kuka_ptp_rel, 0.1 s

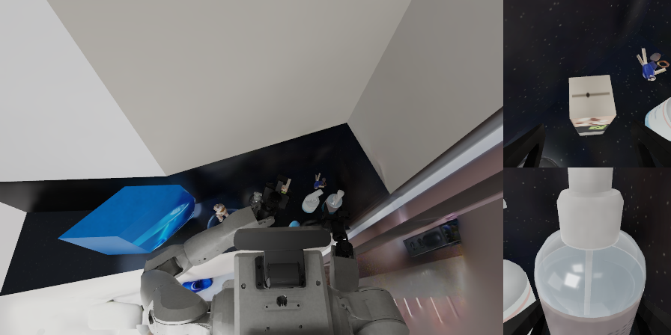R joints 33 -2 -12 112 -8 0 10, 430 -322 99, 99 -1 -17, -1 -100 -1, 64. L joints 22 28 -61 -117 63 38 -52, 484 -80 186, 71 -36 -61, -45 -89 0, 72. Camera 46 57 1301, 44 -1 -90, -3 -100 0

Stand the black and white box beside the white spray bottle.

R: PTP_REL {A1 -0.53, A2 0.23, A3 0.16, A4 -0.61, A5 0.18, A6 -0.01, A7 -0.60}
R: GRIP(23.7)
L: PTP_REL {A1 -0.40, A2 -0.20, A3 0.40, A4 0.00, A5 -0.40, A6 0.54, A7 0.38}
L: GRIP(71.6)
